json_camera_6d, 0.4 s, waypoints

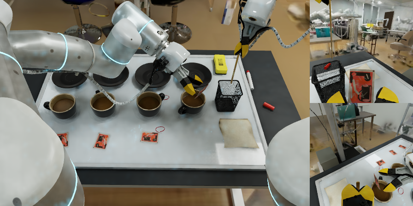R 270 -147 847, -41 91 8, -83 -41 37, 4. L 162 -48 941, 76 65 1, -54 65 -54, 44. Camera 831, 1 -64 -77
{"right": {"position": [0.270, -0.147, 0.847], "rotation": [-0.368, -0.082, -0.926, -0.834, -0.410, 0.368], "gripper": 0.004}, "left": {"position": [0.162, -0.048, 0.941], "rotation": [0.355, -0.403, -0.844, -0.542, 0.646, -0.537], "gripper": 0.044}}

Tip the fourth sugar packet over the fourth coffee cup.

{"right": {"position": [0.270, -0.147, 0.847], "rotation": [-0.368, -0.082, -0.926, -0.834, -0.411, 0.368], "gripper": 0.000}, "left": {"position": [0.149, -0.060, 0.958], "rotation": [0.311, -0.476, -0.823, -0.481, 0.668, -0.568], "gripper": 0.034}}
